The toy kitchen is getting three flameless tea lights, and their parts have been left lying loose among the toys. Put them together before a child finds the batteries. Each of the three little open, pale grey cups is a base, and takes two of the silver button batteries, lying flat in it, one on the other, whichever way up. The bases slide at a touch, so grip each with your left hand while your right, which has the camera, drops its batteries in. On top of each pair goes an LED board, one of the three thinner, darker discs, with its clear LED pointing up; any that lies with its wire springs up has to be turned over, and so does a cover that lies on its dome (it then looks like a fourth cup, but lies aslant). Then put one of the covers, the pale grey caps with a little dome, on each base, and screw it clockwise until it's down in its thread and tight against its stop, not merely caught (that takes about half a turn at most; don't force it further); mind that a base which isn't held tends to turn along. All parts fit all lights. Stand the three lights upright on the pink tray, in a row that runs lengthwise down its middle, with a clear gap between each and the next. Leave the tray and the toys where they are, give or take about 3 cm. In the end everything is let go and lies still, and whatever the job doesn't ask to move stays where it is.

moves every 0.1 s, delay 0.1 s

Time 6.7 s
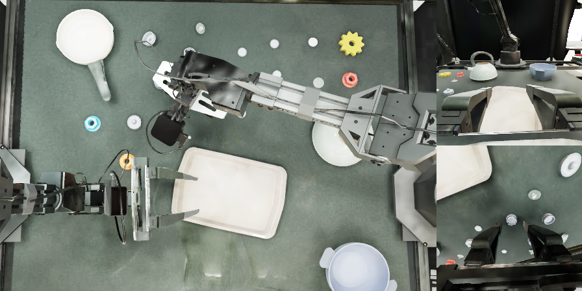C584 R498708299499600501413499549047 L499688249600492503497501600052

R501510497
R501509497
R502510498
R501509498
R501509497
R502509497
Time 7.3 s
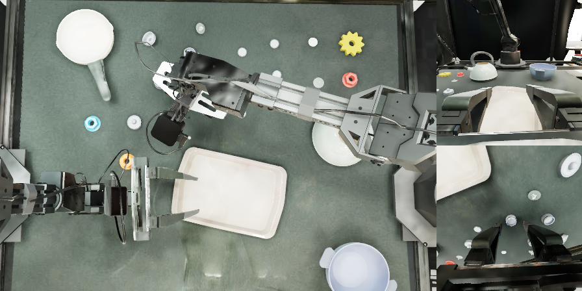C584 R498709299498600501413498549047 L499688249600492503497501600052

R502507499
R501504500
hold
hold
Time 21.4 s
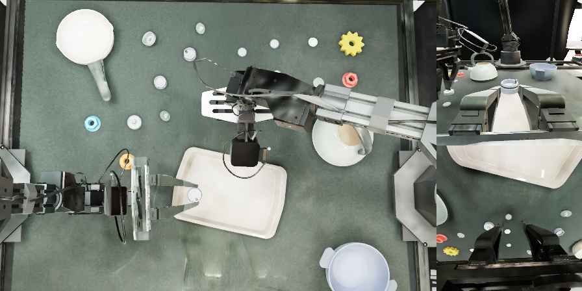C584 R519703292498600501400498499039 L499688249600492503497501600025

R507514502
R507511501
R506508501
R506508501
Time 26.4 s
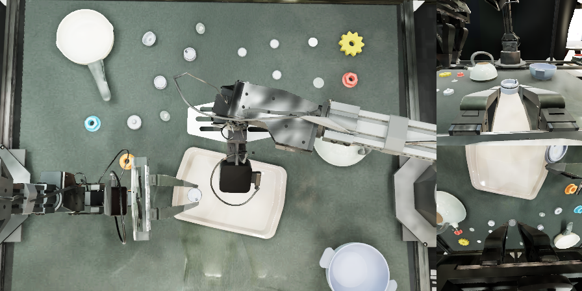C584 R514682279499600500400499500018 L499688249600492503497501600025

R484493471
R483491470
R480488465
R484493471
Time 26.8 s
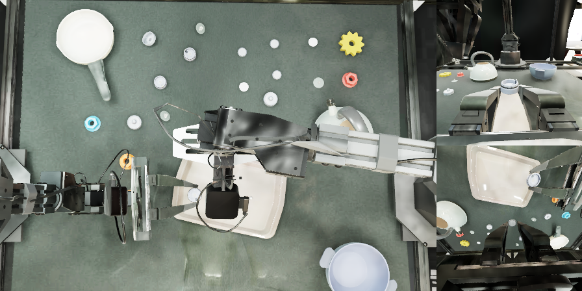C584 R508677270499600500400499500018 L499688249600492503497501600025

R485493471
R483490470
R480488467
R485492472
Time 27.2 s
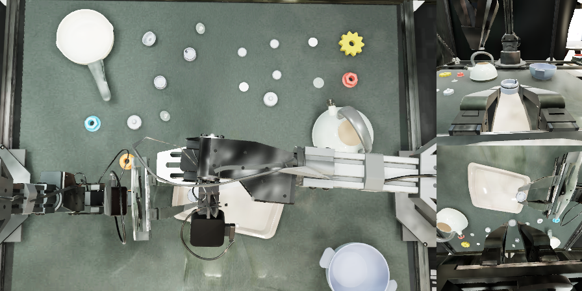C584 R503673261499600500400499500018 L499688249600492503497501600025

R488504475
R489512478
R489515480
R491516485
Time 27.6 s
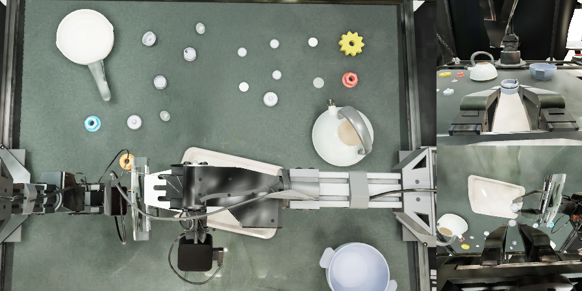C584 R500673253499600500400499500018 L499688249600492503497501600025

R494516490
R496516494
R499517496
R500516496
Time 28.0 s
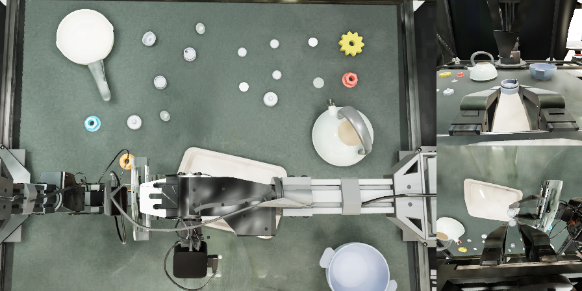C584 R498676251498600500400498499018 L499688249600492503497501600025

R500516496
R500516496
R501515496
R501512496
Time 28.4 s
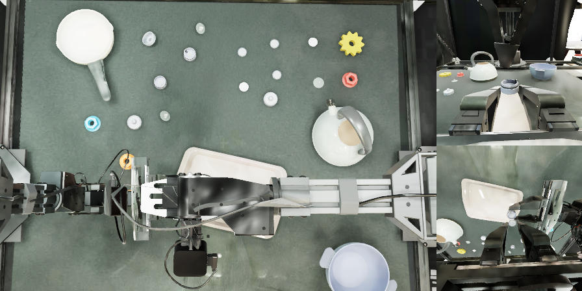C584 R498679251498600500400498499018 L499688249600492503497501600025

R501510496
R500508496
R501508496
R501508496
R500507496
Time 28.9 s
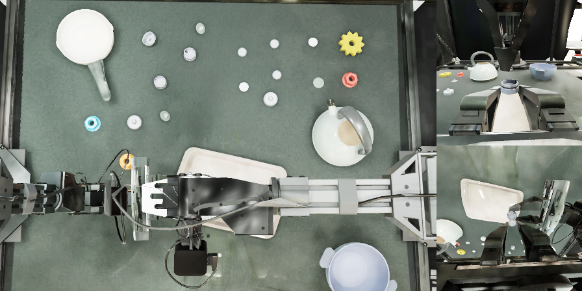C584 R498680251498600500400498499018 L499688249600492503497501600025

R500505496
R500503497
R500501498
hold
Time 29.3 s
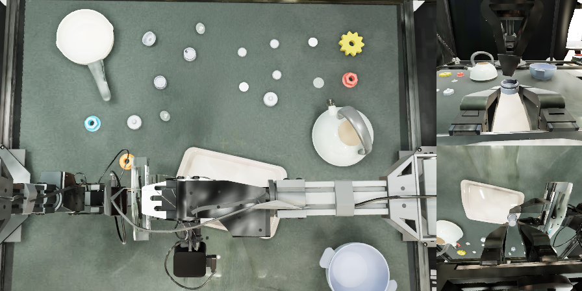C584 R498681250499600500400499499018 L499688249600492503497501600025

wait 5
R500503499
R499505498
R499506498
R499504498
R500502499
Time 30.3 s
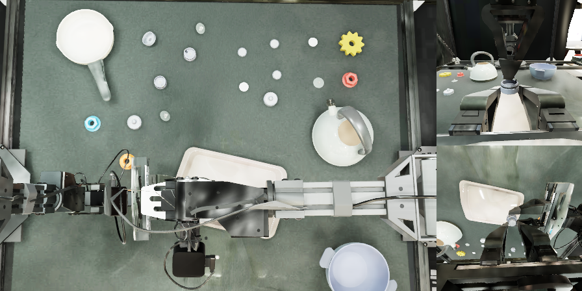C584 R497682250499600500400499499018 L499688249600492503497501600025

hold
hold
R500500499501499500514
R500500499501500500509
R501500499500500499507
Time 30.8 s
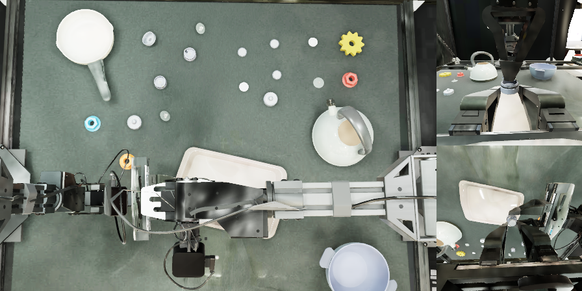C584 R497683250499600500400499499023 L499688249600492503497501600025

hold
hold
hold
R499480501
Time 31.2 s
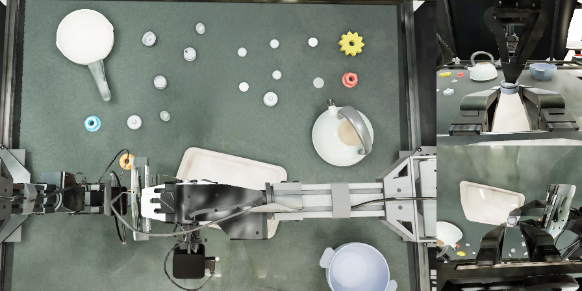C584 R498683249500600500400500499026 L499688249600492503497501600025

R499459501
R505465514
R511480528
R511488533
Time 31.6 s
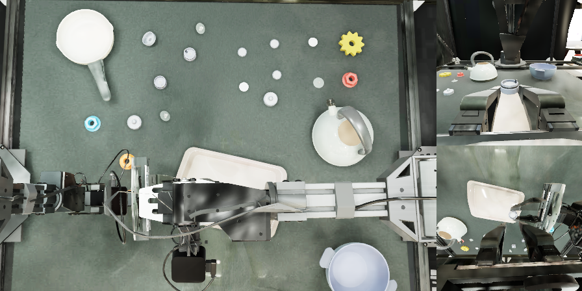C584 R499675250502600500400502499026 L499688249600492503497501600025

R513497539
R515506538
R516512538
R512508528
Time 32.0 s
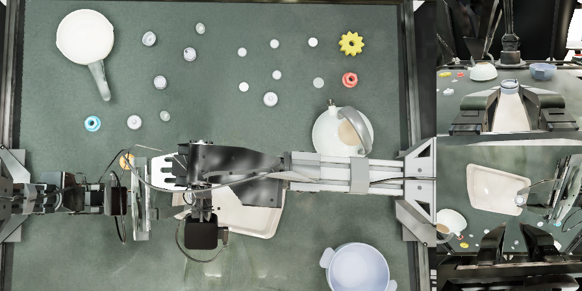C584 R503677262501600500400501499026 L499688249600492503497501600025

R512509529
R514510531
R516513536
R513507530
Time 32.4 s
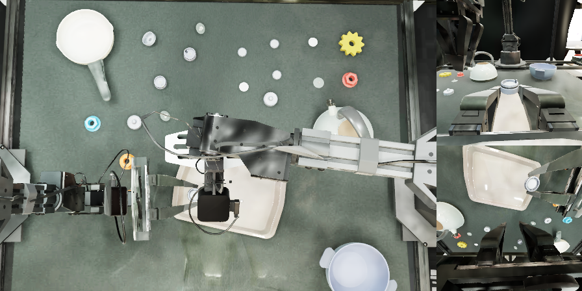C584 R507682270501600500400501498026 L499688249600492503497501600025

R513509530501500501506
R514510531501500502506
R516513536
R513508531
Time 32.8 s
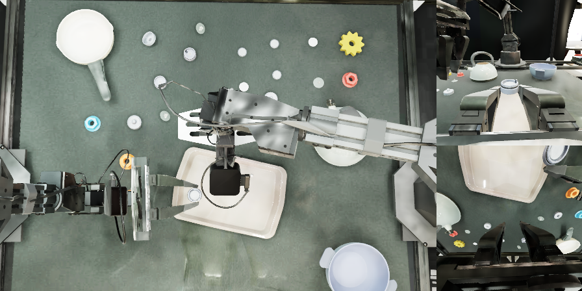C584 R512688281501600500400501498031 L499688249600492503497501600025

R513509530
R514512531
R516515536
R514511530
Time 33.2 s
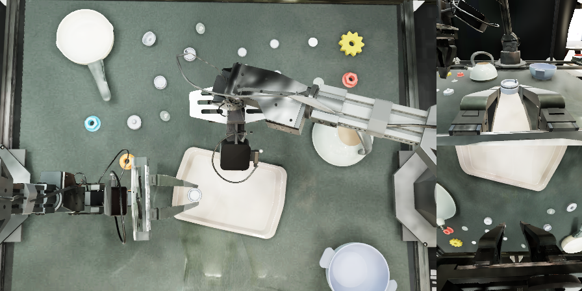C584 R516693291500600500400500499031 L499688249600492503497501600025

R514513529
R514516527
R514518527
R514516526
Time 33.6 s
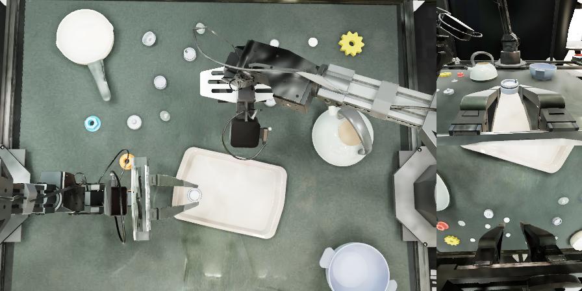C584 R519696301499600501400499499031 L499688249600492503497501600025

R510512518
R508513510
R506515505
R505516504
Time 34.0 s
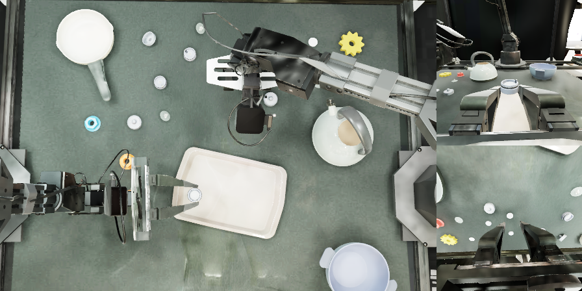C584 R522700306498600501400498500031 L499688249600492503497501600024

R505514505
R505513505
R506512504
R506512504
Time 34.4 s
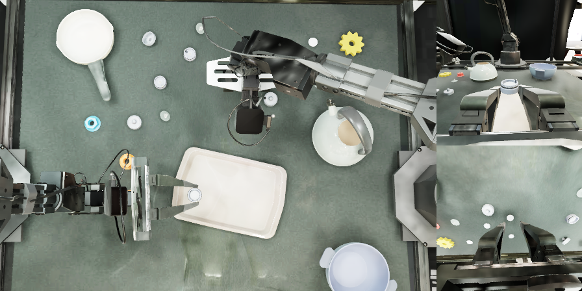C584 R522704306498600501400498499031 L499688249600492503497501600025

R505511504
R505508504
R505506503
R505505503
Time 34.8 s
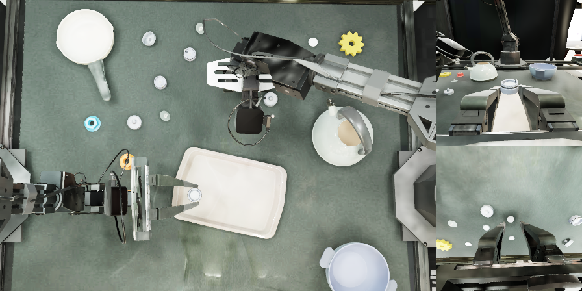C584 R522706307498600501400498499031 L499688249600492503497501600025

R504504503
R505504503
R504503503
R504502503
R502501501
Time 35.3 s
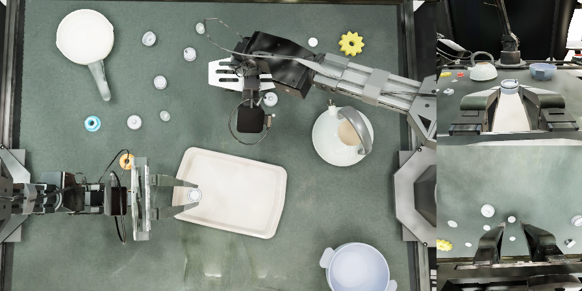C584 R523707307499600500400499499031 L499688249600492503497501600025

R502501500
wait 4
R499502500
R499506499
R499506499
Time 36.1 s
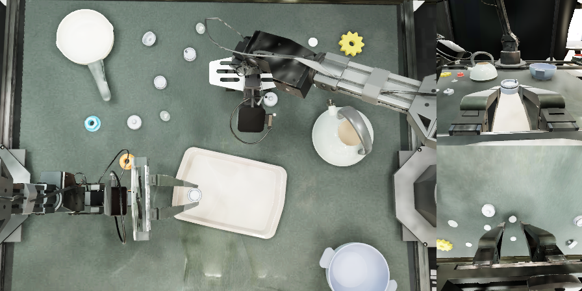C584 R523707307499600500400499499031 L499688249600492503497501600024

R499506499
R499507499
R500506499
R500506499
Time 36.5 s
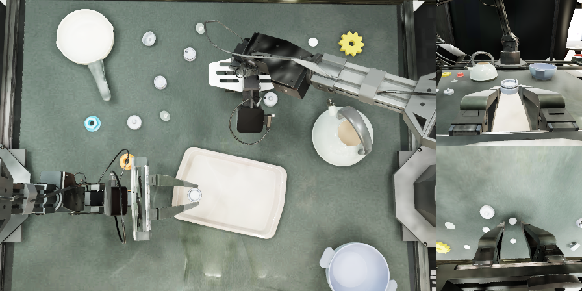C584 R523710308499600500400499499031 L499688249600492503497501600024

R500507499
R500506499
R499506500
R500500500
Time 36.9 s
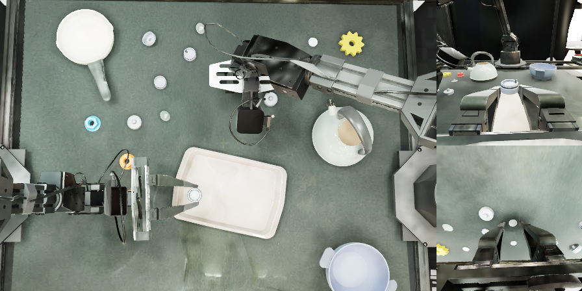C584 R523711307499600500400499499031 L499688249600492503497501600024

R500500500
R500500500
R500499500
R500498500
R500497500
R500496500
R500495500
R500496500
R499496500
R499496500
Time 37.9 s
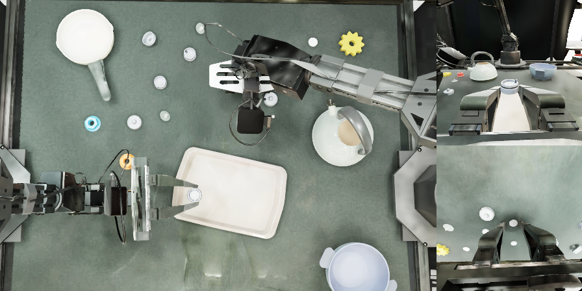C584 R523711307500600500400500499032 L499688249600492503497501600024

R499496500
R499496500500500501468
R499496500500500501468
R499496501500500501481
R499496501501500501483
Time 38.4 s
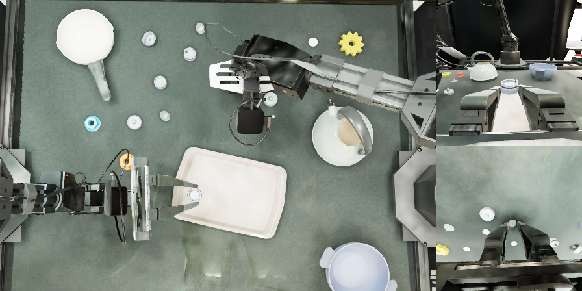C584 R523711307500600500400500499018 L499688249600492503497501600024

R498498500500500501483
R499498501500500500483
R499482499
R498465498
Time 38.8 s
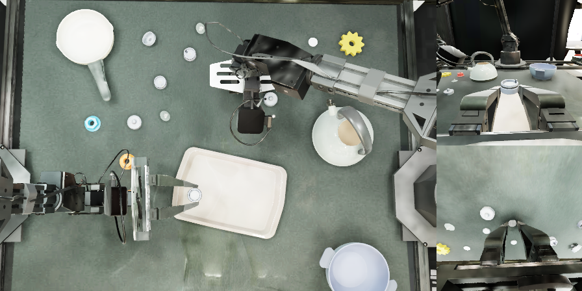C584 R523710307500600500400500499018 L499688249600492503497501600024

R490456483
R483456468
R479466459
R477474457
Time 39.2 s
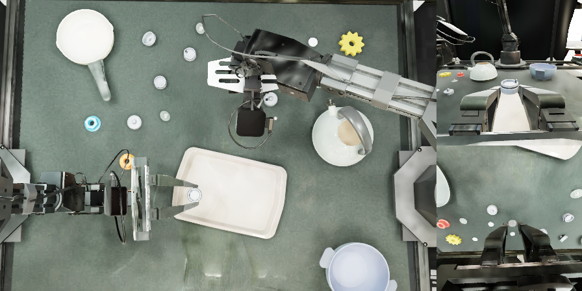C584 R522697302500600500400500500018 L499688249600492503497501600024

R479479461
R481480463
R481480462
R481480462
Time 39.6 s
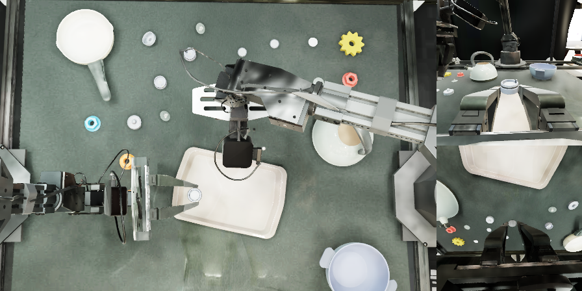C584 R516690289501600500400501500018 L499688249600492503497501600024

R481480461
R481480461
R482482462
R482483461
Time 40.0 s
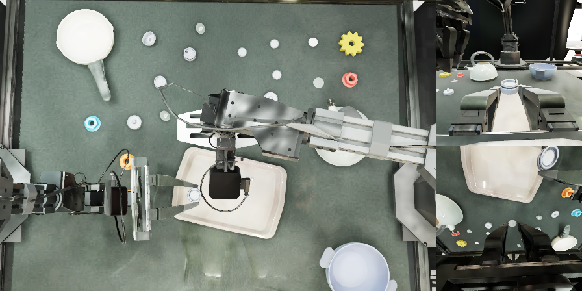C584 R510683277500600500400500500018 L499688249600492503497501600024

R482485461
R482487461
R482488460
R482488460
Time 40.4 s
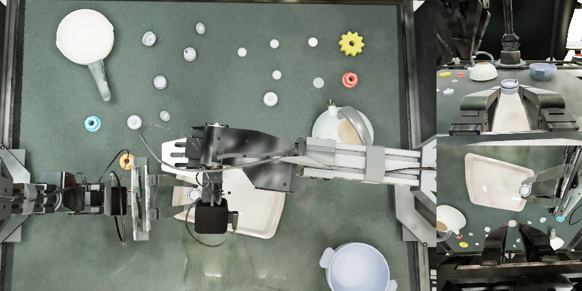C584 R505676265499600500400499500018 L499688249600492503497501600024

R483488461
R488493473
R490506479
R491515482
